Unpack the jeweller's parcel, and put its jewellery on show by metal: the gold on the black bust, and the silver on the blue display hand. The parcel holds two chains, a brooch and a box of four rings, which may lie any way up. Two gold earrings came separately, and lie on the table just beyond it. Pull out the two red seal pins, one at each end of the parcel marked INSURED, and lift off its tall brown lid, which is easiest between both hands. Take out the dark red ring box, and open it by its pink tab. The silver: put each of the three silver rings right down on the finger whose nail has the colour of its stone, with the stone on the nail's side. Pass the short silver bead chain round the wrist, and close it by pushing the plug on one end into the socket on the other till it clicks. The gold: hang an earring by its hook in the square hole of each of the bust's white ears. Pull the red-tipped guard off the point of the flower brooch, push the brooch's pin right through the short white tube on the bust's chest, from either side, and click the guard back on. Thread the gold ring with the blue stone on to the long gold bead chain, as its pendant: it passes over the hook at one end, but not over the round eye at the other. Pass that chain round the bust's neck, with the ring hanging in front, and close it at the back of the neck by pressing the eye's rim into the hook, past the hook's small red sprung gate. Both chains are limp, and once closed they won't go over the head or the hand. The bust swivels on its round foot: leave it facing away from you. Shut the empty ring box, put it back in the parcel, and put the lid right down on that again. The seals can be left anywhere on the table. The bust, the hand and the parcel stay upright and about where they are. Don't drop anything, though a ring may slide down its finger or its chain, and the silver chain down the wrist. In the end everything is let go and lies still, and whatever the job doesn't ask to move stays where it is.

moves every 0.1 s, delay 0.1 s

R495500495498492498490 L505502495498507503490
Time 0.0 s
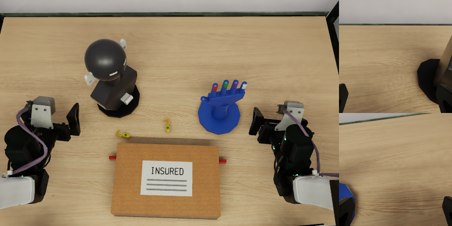C566 R575698342502540591600508494093 L430690345516527595599495485093

R489501489496485495490 L511503489496514506490
R483500484495478493483 L517504484494520509483
R482499482495475491489 L519502482494524510489
R479502480493472490483 L521505480493526511482
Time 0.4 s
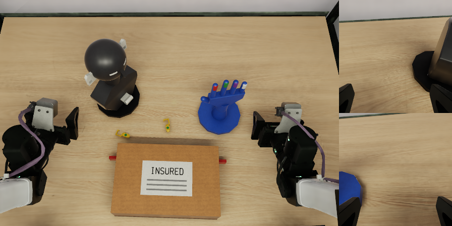C566 R572697340490543590600505508073 L433691342524533591597500474073

R478507478491471490489 L523508480492528511489
R477508477491470490483 L523506481492529511483
R476505479492470490489 L523503482493529510489
R476502481493469490483 L523502481493529510483
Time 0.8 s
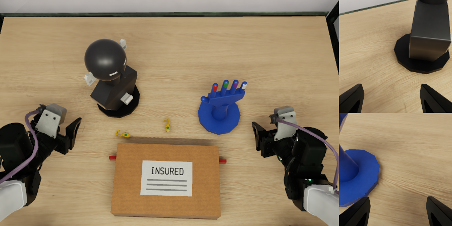C566 R568699334475551583596500529056 L437694337538542582589506455056

R476499481493469490489 L523503479493529510489
R478499480493469491483 L523504477493529510486
R478500478493469491489 L522503476493529509492
R478501476493469491493 L522502475493529509492
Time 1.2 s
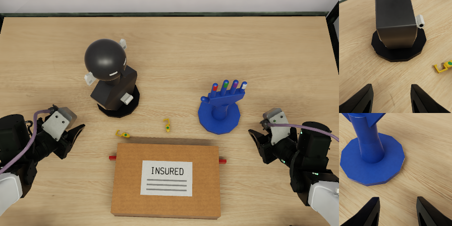C566 R562699329459559570584495553035 L442695332551553568575511435038

R478501475493469492500 L523502474492529508500
R478500474493469492500 L524502474492529508500
R478500474493469493500 L525504472491529507500
R478502473492469493500 L524505471490529507500
